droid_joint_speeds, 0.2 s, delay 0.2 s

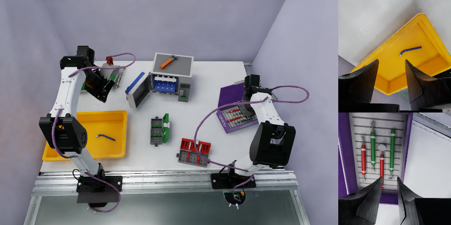R joints -11 87 65 -50 23 55, 296 -399 106, 19 -44 -88, -93 -37 -1, 25. L joints 0 101 104 -78 11 39, 348 295 206, 24 -18 -95, -64 -77 -1, 50. Camera -168 7 956, 49 -2 -87, -3 -100 1

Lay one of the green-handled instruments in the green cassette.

[-0.01, 0.02, 0.02, -0.01, 0.01, 0.01, 0.70, 0.00, 0.00, 0.00, 0.00, 0.00, 0.00, 0.39]
